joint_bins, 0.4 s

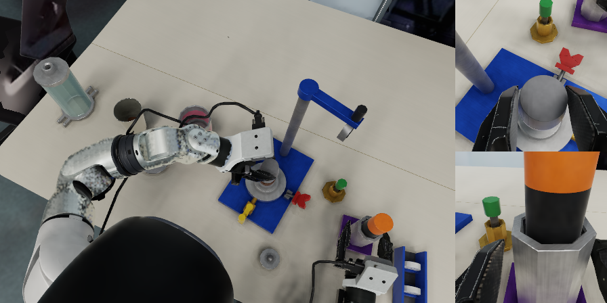R joints -6 -8 -19 4 11 -6 33, 328 -201 57, 96 27 -4, 27 -96 0, 62. L joints -59 47 -36 -13 -53 52 -15, 329 12 103, 41 -70 -58, -86 -51 0, 35. Camera 92 -37 697, 34 21 -92, 52 -85 0

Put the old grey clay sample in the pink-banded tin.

147 128 125 109 134 131 133 191 117 131 137 125 115 145 130 87
